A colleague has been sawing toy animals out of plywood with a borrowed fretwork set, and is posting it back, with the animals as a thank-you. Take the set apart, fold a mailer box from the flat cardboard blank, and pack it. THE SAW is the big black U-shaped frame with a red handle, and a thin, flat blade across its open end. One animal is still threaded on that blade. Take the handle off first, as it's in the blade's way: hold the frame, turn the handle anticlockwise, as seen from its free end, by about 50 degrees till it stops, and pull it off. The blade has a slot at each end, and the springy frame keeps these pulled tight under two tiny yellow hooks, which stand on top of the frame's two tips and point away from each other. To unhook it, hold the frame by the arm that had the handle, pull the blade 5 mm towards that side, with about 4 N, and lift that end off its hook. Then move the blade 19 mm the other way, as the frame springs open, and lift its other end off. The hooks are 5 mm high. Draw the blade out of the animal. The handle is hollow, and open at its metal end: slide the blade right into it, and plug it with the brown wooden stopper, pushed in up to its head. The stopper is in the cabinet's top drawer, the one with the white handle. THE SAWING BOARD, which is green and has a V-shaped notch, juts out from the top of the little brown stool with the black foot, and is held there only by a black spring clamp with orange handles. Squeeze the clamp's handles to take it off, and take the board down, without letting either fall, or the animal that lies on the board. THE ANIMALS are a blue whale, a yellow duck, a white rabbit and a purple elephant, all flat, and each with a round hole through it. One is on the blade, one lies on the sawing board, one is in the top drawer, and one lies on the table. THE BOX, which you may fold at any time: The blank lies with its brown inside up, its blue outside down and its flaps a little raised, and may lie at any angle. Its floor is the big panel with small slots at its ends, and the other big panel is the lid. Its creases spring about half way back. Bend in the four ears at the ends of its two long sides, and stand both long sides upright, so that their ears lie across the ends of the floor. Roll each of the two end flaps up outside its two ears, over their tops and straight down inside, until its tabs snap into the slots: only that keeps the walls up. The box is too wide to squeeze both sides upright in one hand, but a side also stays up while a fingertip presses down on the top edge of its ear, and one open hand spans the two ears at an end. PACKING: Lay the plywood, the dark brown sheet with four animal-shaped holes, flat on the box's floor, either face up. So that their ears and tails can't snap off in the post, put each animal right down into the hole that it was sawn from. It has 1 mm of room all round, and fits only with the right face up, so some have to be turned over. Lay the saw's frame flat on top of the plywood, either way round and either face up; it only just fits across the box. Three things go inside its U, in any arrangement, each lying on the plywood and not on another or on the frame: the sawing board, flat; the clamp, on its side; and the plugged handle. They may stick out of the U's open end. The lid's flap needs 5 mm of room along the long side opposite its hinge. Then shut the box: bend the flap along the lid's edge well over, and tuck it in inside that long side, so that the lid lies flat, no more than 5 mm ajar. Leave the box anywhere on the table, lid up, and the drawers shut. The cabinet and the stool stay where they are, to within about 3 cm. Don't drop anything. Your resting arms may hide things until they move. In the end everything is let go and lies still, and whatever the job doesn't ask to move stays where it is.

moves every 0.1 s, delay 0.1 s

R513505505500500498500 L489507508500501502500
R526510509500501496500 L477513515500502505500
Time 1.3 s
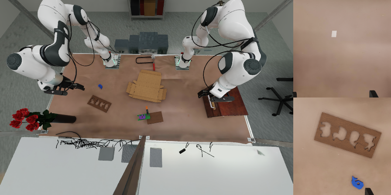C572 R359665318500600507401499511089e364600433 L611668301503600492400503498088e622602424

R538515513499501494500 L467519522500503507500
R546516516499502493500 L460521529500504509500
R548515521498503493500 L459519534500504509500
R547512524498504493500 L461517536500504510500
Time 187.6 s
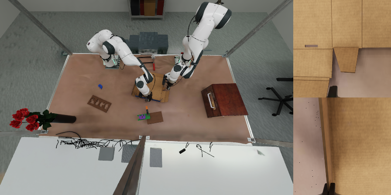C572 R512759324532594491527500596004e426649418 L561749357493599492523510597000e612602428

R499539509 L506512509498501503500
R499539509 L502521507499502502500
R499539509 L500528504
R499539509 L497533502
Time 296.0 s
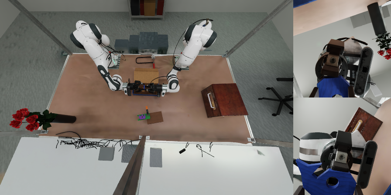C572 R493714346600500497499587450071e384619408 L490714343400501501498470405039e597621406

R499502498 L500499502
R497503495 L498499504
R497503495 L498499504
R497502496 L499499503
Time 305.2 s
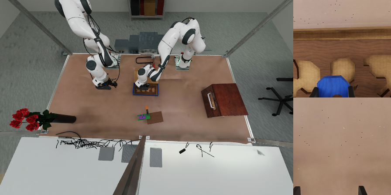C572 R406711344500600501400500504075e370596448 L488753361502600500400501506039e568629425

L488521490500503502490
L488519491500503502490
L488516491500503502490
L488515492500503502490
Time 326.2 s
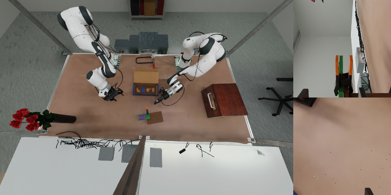C572 R431717311540588477423518438089e372605424 L516733303419501442500600502064e626637386

R530504455487480489500 L494506502498504500500
R531503455487479488500 L496500504498504500500
R532503454487479487500 L497498505498505500500
R533502455487479487500 L497499506498505499500
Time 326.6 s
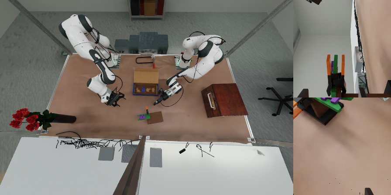C572 R438719299553581476441516421089e370613413 L515735302418501442500600502064e626640385

R534501455487479486500 L498499505499504500500
R535500456487479486500 L498499504
R534498458488480486500 L499498503
R530497462490482487500 L499498502
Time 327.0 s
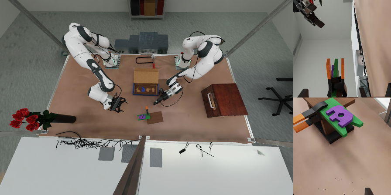C572 R446722289565573479458511410089e367622402 L514735303417500444500600500064e625640385

R526495466491485488500 L501498501
R518493476494490491500 L501497500
R515492480494491493500 L501498500
R513491485495492495500 L501498501
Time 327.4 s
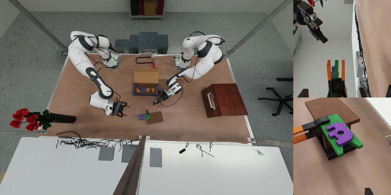C572 R452724279575564483472506404089e366635393 L514734303416500445499600501064e625640385

R513490487495492495500
R512491488496492496500 L501501502
R511492489496493496500 L501502502
R510493489496493496500 L501502502
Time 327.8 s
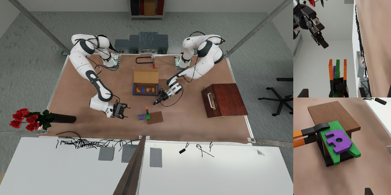C572 R455724276578561485479504402089e365640390 L514734303416500445499600501064e625640385

R510493490496494497500 L501501502
R511494490496494497500 L500501502
R509493493497495498500 L500501502
R508492495498496498500
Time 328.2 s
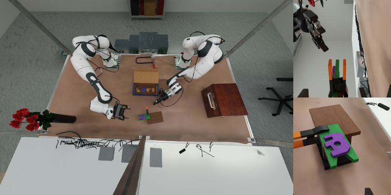C572 R456724274579559487482502402089e366644388 L514734303416500445499600501064e625640385

R506492497499498498500
R505491499
R504491500
R504490500
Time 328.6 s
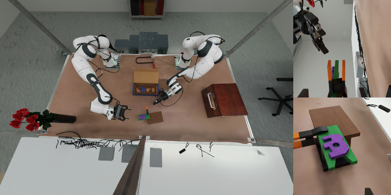C572 R457724273580558487483501401089e366646387 L514735303416500445499600501064e625640385

R503491500
R501494500
R499498500
R498501501
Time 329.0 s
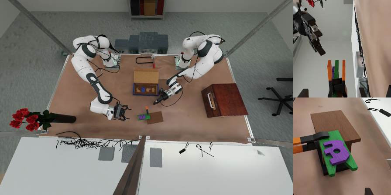C572 R458722273581558488485500401089e366646387 L514734303416500445500600501064e625640385

R499502501
hold
hold
hold
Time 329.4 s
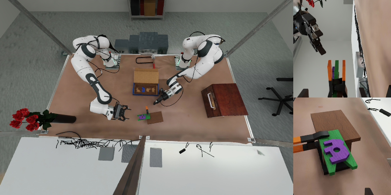C572 R457722273581557488485501401089e365646387 L514734303416500445500600501064e625640385

hold
hold
hold
hold
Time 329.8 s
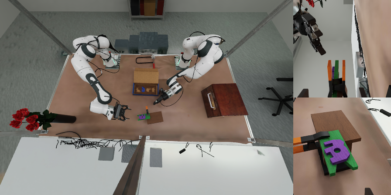C572 R458722273581557488485501401089e366647387 L514734303416500445500600501064e625640385

R513506496499502500500
R526512493499504500500
R525511492499504500500
R534516488499506499500
R536518485499507499500
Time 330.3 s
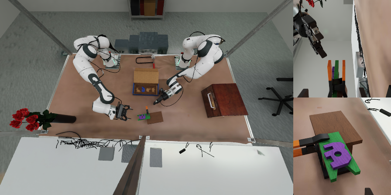C572 R463724273581557487483501401089e368648387 L514734303416500445500600501064e625640385

R527515485498506499500
R526516485498506499500
R523515485498505499500
R522513485498505499500
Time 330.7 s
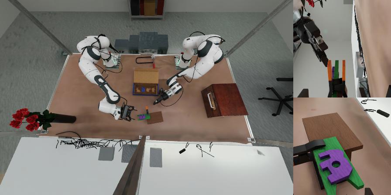C572 R472728271581556483478502402089e374654385 L514734303416500445500600501064e625640385

R516510486498504499500
R514510487498504500500
R512509488498503500500
R511509489498503501500
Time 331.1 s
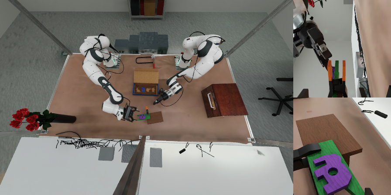C572 R478731269581555481476502403089e378659385 L514734303416500445500600501064e625640385

R509508491
R508508491
R508507492
R508507492
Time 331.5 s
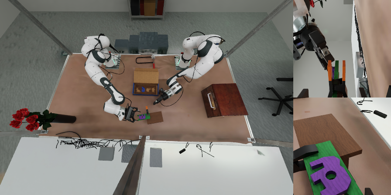C572 R480732268581555480475501403089e380662385 L514734303416500445500600501064e625640385

R509508493
R510509494
R509509496
R508509498
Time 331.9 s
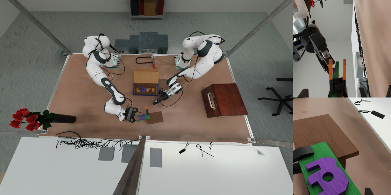C572 R481733267581555478474501404089e382664385 L514734303416500445500600501064e625640385

R507508499
R506507500
R506507501
R506507501
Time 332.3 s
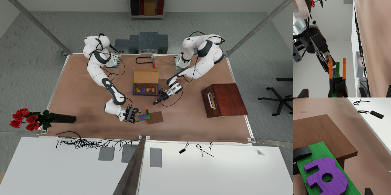C572 R481733266581555478473500404089e383665385 L514734303416500445500600501064e625640385

R506506501
R505505501
R505504502
R504503503
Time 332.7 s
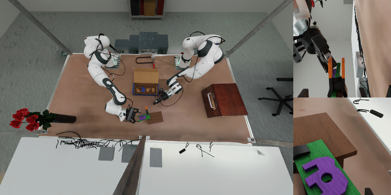C572 R482734266580555478473500404089e384666385 L514734303416500445500600501064e625640385

R504503503
R504503503
R502501504
R500499504
R498498504
R496496503
R496496501501502500500
R495496498501504500500
R495496498501504500500
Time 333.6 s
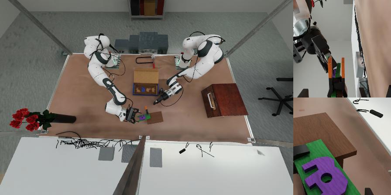C572 R482734265580555477473500404089e384666385 L514734303416500445500600501064e625640385

R495496498500503500500
R497497498
R499498498
R501500497
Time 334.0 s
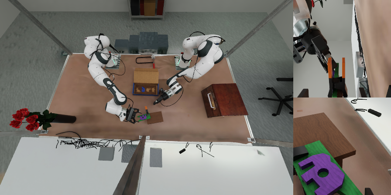C572 R482734265580555476471501404089e384667385 L514734303416500445500600501064e625640385

R502501497
R504502497
R506502496
R504501497
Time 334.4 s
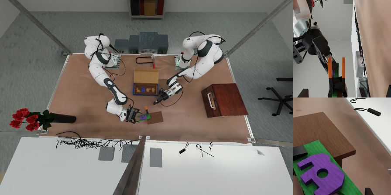C572 R483735265579556476470501404089e385668385 L514734303416500445500600501064e625640385

R503499497
R500497497
R499496498
R498496498
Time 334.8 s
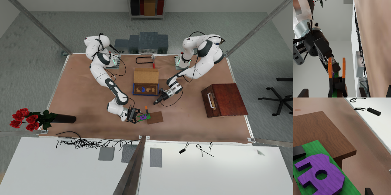C572 R484736265579556475470500405089e387669385 L514734303416500445500600501064e625640385

R498495498
R498495498
R498496498
R498497499
R498498500
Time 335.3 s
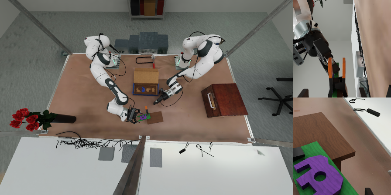C572 R484735264579555475470500405089e387669385 L514734303416500445500600501064e625640385

R498499501
hold
hold
hold
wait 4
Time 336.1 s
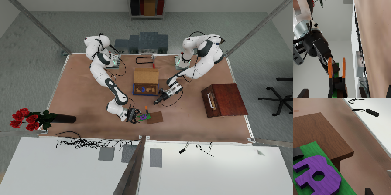C572 R484735264579555475470500405089e386669385 L514734303416500445500600501064e625640385

R500499502
R501499502
R501499502
R500499502
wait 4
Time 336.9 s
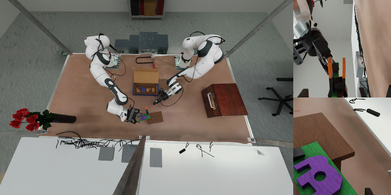C572 R484735264579555475470500405089e386669385 L514734303416500445500600501064e625640385

hold
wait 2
R500500502
R499499505500498500500
R498499507
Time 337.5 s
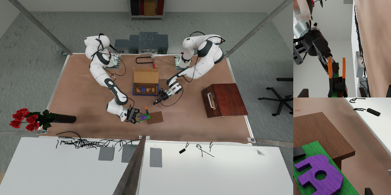C572 R484735265579556476470501405089e386668385 L514734303416500445500600501064e625640385

R497498509500497499500
R497498510499496499500
R497498511499495499500
R497498512499495499500
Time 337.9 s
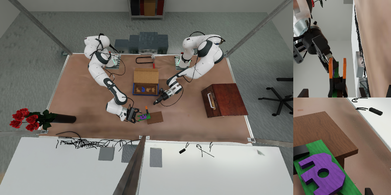C572 R482735266580556477472501404089e384666385 L514734303416500445500600501064e625640385

R498498513499495500500
R498498513499494499500
R499498514499494499500
R500498514499493499500
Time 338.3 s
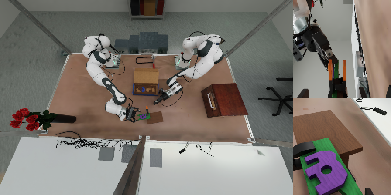C572 R481735269580556480475501403089e381664385 L514734303416500445500600501064e625640385

R501498514499493499500
R501499515499493499500
R502499515499493499500
R502499515499493499500
